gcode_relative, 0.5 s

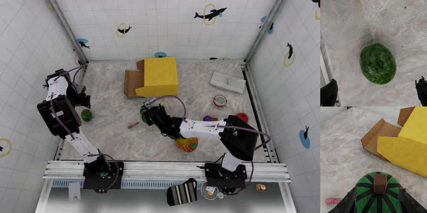R 275 76 167, 76 47 -45, 53 -85 1, 47. L 318 462 106, -1 0 -100, 4 -100 0, 86. Camera -165 -14 946, 50 4 -87, 2 -100 -3

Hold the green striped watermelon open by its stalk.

T1 G91 G1 X11.7 Y5.2 Z-8.6 A-0.5 B0.7 C-0.7 S23.2
T2 G91 G1 X0.0 Y0.0 Z0.0 A0.0 B0.0 C0.0 S86.2
